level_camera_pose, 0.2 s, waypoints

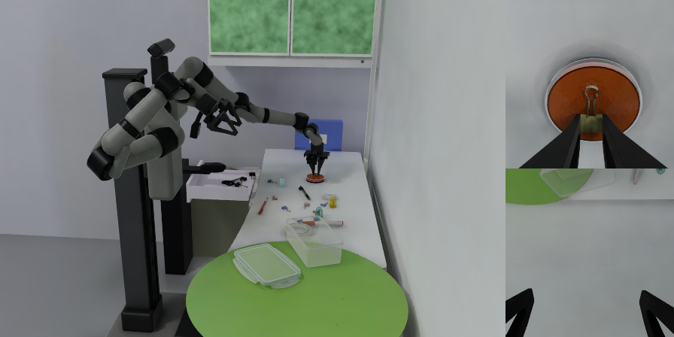R -51 419 1514, 78 62 -6, 11 -4 99, 89. L 276 792 2118, 0 100 0, -95 1 32, 17. Camera 815, 0 34 94, 100 0 0
R487605628578562494511496599089 L569698780500600500405501532017

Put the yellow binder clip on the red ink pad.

L569698780501600500405501531032
